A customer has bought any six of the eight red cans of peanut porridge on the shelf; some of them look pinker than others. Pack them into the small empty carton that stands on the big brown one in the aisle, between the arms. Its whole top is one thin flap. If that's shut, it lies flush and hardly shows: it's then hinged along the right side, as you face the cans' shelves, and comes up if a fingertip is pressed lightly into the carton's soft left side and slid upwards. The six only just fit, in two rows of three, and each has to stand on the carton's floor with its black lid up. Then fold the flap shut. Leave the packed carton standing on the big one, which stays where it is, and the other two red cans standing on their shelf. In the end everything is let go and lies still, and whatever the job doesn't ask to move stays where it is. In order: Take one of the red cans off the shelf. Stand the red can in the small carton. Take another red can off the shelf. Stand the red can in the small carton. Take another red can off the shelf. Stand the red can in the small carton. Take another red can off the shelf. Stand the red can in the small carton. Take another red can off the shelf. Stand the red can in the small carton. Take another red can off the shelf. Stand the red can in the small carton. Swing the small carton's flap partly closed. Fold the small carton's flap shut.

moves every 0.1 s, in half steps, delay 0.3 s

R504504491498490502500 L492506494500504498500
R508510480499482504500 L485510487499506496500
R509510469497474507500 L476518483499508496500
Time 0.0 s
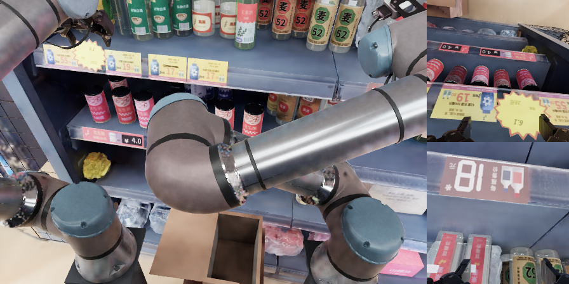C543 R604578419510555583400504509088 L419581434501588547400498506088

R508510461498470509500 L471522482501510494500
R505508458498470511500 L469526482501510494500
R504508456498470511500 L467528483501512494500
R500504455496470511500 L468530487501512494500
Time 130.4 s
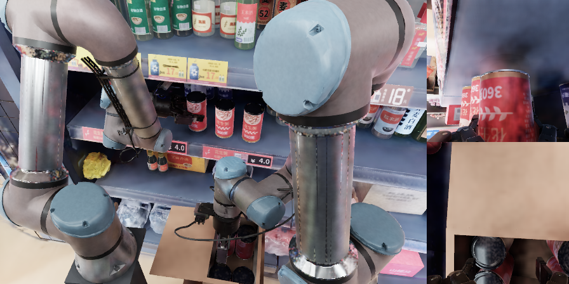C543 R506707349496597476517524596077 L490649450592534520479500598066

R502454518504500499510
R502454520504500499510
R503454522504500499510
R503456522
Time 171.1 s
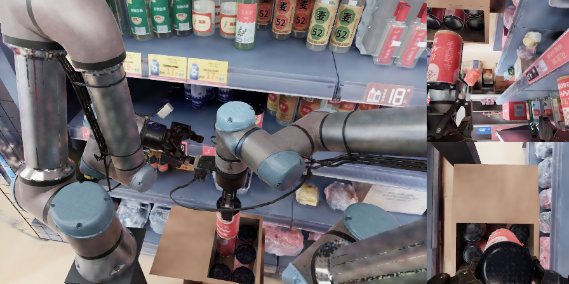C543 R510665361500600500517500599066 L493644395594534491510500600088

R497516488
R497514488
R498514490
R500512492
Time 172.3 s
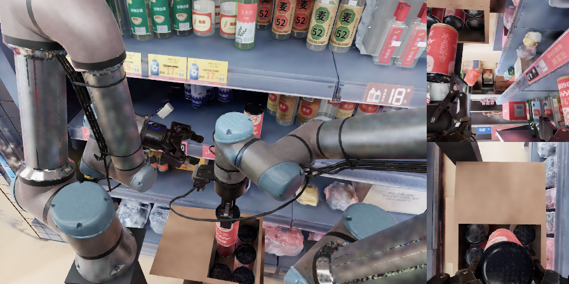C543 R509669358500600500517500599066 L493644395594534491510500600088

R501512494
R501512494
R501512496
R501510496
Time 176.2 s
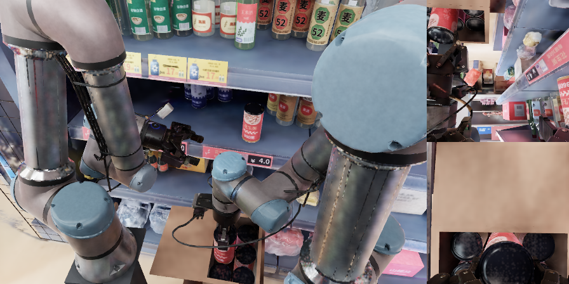C543 R508697358500600500517500599066 L493644395594534491510500600088

R500548500
R500548500
R500548500
R500550500
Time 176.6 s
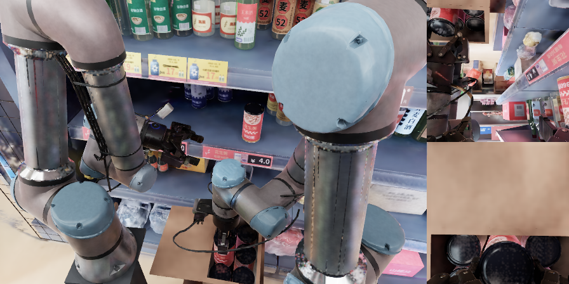C543 R508702358500600500517500599066 L493644395594534491510500600088

R500550500
R500548500
R500546500
R500542500
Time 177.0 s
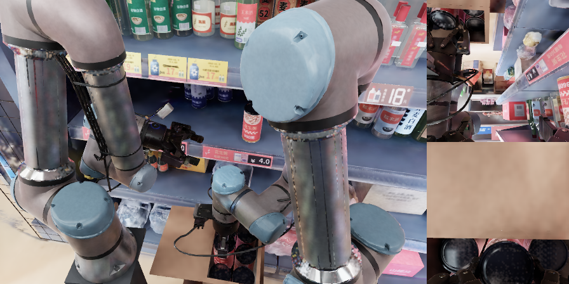C543 R508708358500600500517500599066 L493644395594534491510500600088

R500536500
R498530500
R498522500
R498514500
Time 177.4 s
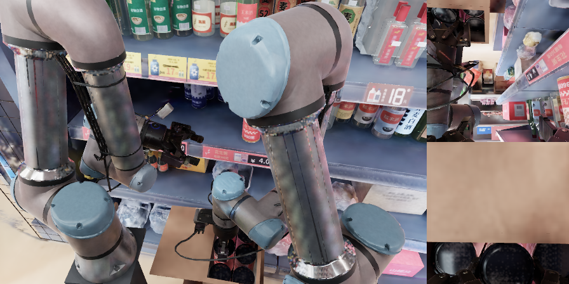C543 R508714357500600500517500599066 L493644395594534491510500600088

R498508500500502500514
R500504502500502500511
R500502502500502500511
R500500502500502500511
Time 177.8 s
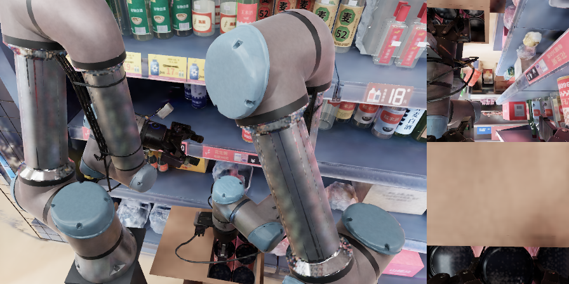C543 R508717357500600500517500599066 L493644395594534491510500600088

R500500502500500500510
hold
R500488500
R500476500
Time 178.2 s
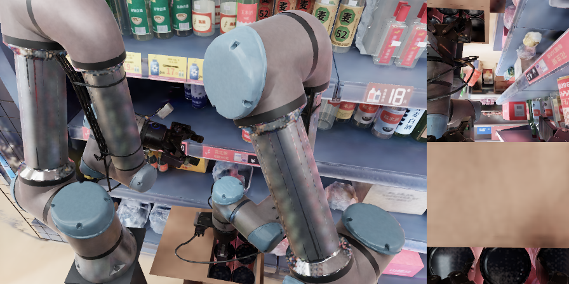C543 R508717357500600500517500598078 L493644395594534491510500600088

R500464500
R500456500
R502452498
R502450498
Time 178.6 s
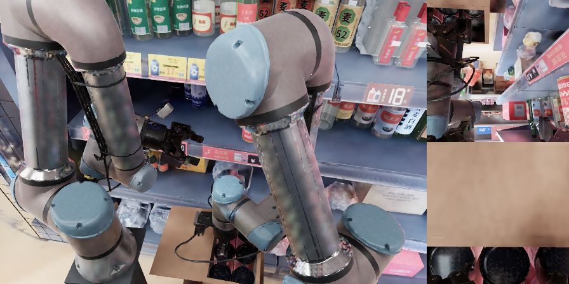C543 R508716358500600500517500598077 L493644395594534491510500600088

R502450498
R502452498
R502452498
R502452498
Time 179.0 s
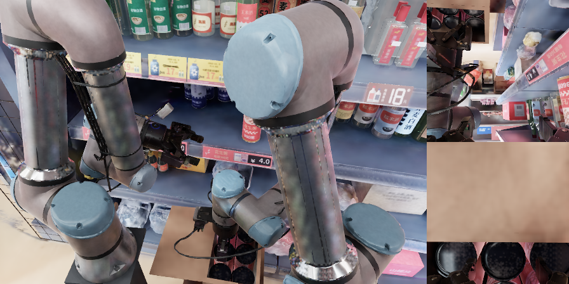C543 R508712358500600500517500598077 L493644395594534491510500600088

R497452495502500502500
R492454492
R482462486507500503500
R477470479509500504500
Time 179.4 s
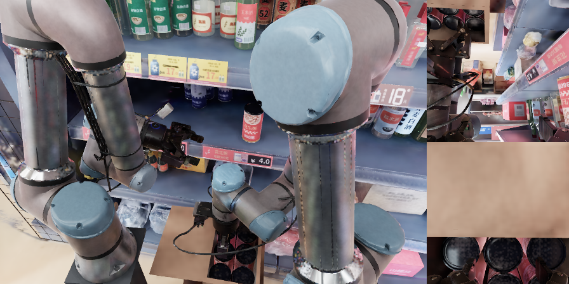C543 R508706358500600500517500598077 L493644395594534491510500600088

R471480472512500506500
R466486469513500505500
R464490467516500507500
R463494465516500507500
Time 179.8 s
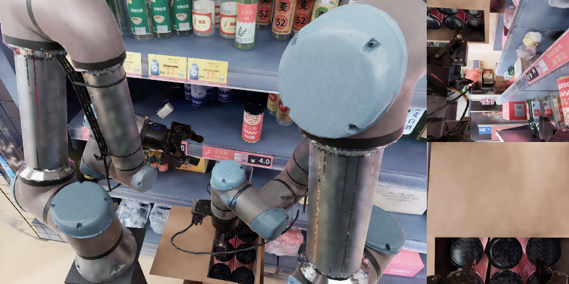C543 R507701357499600502518498598077 L493644395594534491510500600088

R465496465516502507500
R465498465516502507500
R465498465516502507500
R465498465513500505500
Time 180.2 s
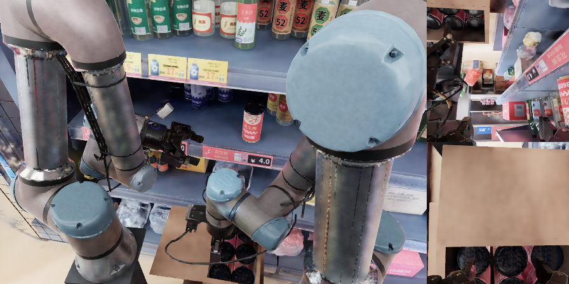C543 R502699353497600509518492598077 L493644395594534491510500600088

R463498465514500507500
R463498465514500507500
R463498465516502507500
R463498465516502507500
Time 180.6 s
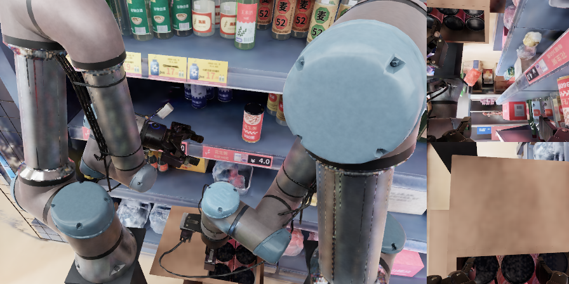C543 R498699349494599515519486597077 L493644395594534491510500600088

R465498465516502507500
R465498465516502507500
R465500465516502507460
R465504465516502507460
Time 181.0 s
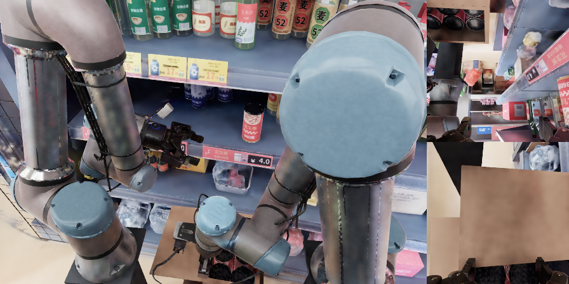C543 R494699345492597521520481596077 L493644395594534491510500600088

R465506465518502506460
R465508463518502506490
R467508462518502506460
R467508464518502506460
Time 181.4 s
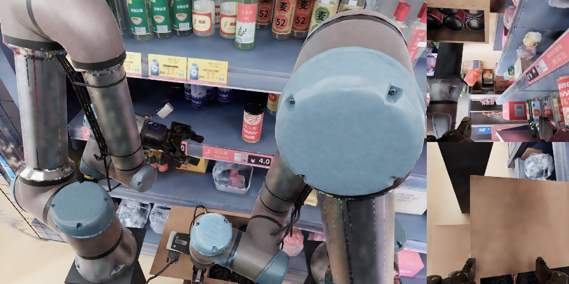C543 R489699341489596528522475594071 L493644395594534491510500600088

R467510464516502507463
R468510466516502507463
R470510468516502507473
R473510469516502507487
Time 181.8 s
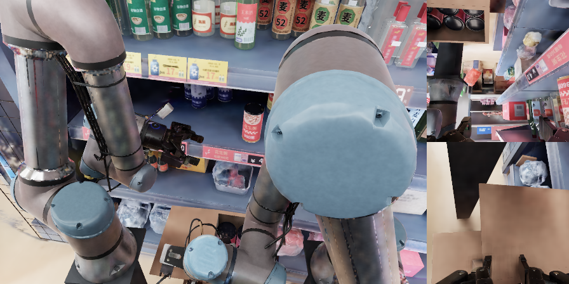C543 R485700337487593535523469592032 L493644395594534491510500600088

R475510471514502507500
R477508472513502505500
R478508476512502506500
R481508478509502504500
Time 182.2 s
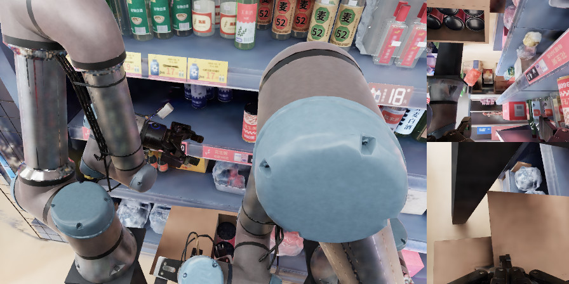C543 R482701333485590541525463589000 L493644395594534491510500600088

R483506481509502504500
R486506483507502503500
R488506484507500503500
R489506486507500503500
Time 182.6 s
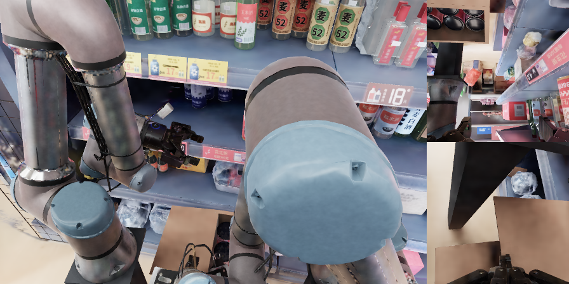C543 R479702330484587546527459587000 L493644395594534491510500600088

R491506486507500503500
R491504488507500503500
R491504488
R492502490
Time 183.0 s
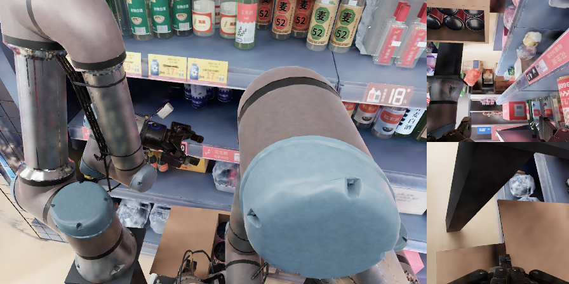C543 R477703329483586548528457586000 L493644395594534491510500600088

R492502490504502501500
R494502491
R494504491
R496504491
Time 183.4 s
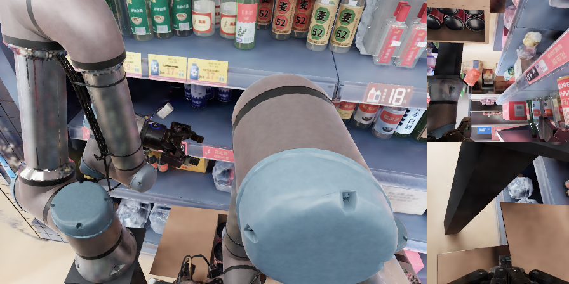C543 R476703327482585550529456585000 L493644395594534491510500600088

R496504493502500502500
R496502493
R496502493504500501500
R494502493
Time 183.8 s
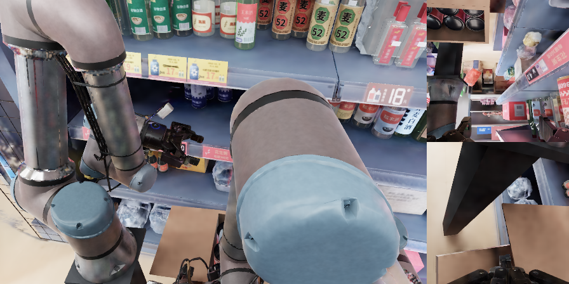C543 R475704327482584552530455584000 L493644395594534491510500600088

R494502491
R496502493
R496502493502500502500
R496502493
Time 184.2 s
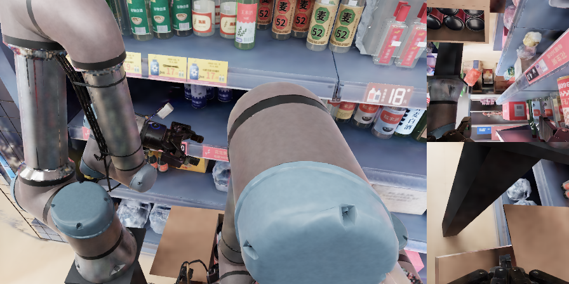C543 R475704326482583553530454583000 L493644395594534491510500600088

R499502494
R499502496
hold
hold
